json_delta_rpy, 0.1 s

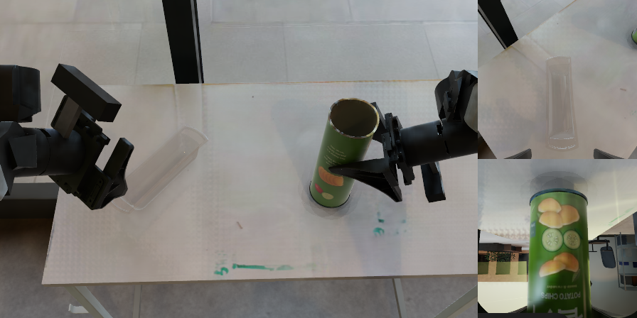R 436 -138 152, 5 87 -48, -100 6 0, 65. L 401 202 133, 48 -46 -75, -68 -73 1, 74. Camera 42 8 763, 52 -1 -85, -1 -100 0

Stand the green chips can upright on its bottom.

{"right": {"position": {"x": -0.1, "y": 0.1, "z": -3.3}, "rotation": {"roll": -0.1, "pitch": 0.1, "yaw": 0.2}, "grip": 0.74}, "left": {"grip": 0.99}}
